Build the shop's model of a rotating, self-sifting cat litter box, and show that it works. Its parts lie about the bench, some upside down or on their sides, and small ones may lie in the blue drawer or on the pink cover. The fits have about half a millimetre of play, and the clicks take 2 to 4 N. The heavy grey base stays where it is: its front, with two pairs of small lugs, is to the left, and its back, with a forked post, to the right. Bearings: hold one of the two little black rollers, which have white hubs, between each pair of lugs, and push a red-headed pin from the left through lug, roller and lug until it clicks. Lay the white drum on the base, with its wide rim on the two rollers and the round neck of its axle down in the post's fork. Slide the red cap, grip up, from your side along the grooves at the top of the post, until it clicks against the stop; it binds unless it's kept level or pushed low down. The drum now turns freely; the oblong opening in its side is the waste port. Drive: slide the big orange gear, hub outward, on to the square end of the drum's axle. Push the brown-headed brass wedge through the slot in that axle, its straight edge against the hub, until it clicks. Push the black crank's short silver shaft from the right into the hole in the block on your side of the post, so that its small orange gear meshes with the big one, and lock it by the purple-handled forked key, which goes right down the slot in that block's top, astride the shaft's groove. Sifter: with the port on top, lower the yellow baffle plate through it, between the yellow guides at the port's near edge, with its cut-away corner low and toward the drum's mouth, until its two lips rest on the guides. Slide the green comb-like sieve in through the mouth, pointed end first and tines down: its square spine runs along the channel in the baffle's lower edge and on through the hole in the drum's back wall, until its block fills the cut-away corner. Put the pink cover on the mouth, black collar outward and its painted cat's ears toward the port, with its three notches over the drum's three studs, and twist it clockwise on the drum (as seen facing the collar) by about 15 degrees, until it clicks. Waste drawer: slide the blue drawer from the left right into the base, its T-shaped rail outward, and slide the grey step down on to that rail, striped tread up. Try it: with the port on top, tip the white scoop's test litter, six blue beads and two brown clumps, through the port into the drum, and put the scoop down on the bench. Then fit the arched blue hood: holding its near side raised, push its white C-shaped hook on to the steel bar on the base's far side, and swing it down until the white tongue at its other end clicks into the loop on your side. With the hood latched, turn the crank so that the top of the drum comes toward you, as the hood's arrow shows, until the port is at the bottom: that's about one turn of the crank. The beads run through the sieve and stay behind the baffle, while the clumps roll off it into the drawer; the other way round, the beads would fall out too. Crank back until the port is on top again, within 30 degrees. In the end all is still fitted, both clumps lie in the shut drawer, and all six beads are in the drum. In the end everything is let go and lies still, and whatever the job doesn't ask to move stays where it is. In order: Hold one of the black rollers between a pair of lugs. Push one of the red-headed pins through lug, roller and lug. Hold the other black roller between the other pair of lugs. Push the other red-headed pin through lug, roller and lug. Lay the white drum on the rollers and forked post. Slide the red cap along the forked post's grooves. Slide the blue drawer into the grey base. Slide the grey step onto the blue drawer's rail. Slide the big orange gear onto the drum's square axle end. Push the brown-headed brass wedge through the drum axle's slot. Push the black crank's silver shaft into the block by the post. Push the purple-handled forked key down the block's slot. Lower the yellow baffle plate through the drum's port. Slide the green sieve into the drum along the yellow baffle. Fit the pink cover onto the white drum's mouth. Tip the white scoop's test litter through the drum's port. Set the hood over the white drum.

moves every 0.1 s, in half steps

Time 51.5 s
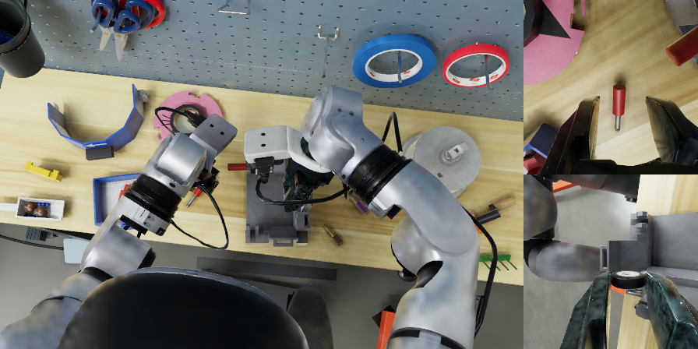C577 R511664278469582452499551586023e545614262 L478691295507599509580500440035e460633257

L495528493
L492530489
L492522491
L493518495
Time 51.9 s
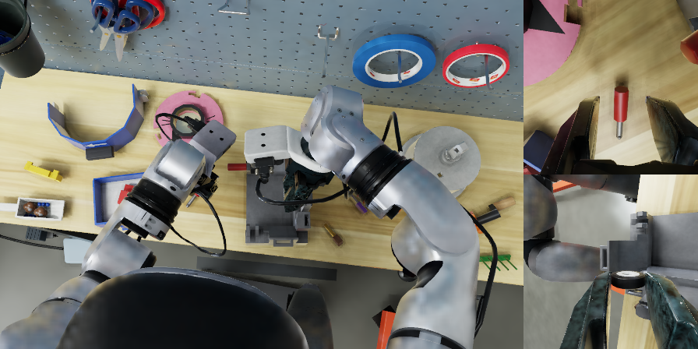C577 R511664278469582452499551586023e545614262 L478695294507599509580500440035e460634256

L495518493
L494520491
L494518491
L495516493
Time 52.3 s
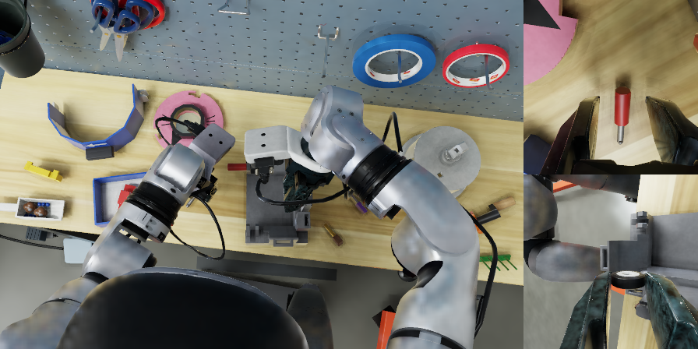C577 R511664278469582452499551586023e545614262 L477698294507599509580500440035e460634256

L495516493
L495512493
L497508494
L497504494500498500464
